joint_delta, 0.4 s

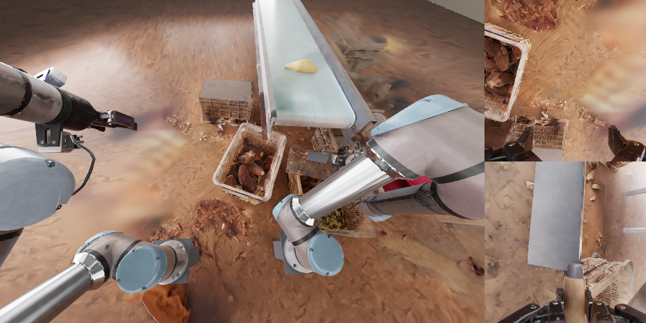R joints 28 -63 136 -195 -60 48, 474 -621 85, 65 -19 -74, 73 -12 68, 26. L joints 71 -127 112 -103 -83 -14, 371 337 473, 48 -3 -88, 3 100 -1, 87. Camera 47 -1 812, 49 -6 -87, -6 -100 3

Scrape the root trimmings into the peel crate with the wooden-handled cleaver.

R617597313575476531474
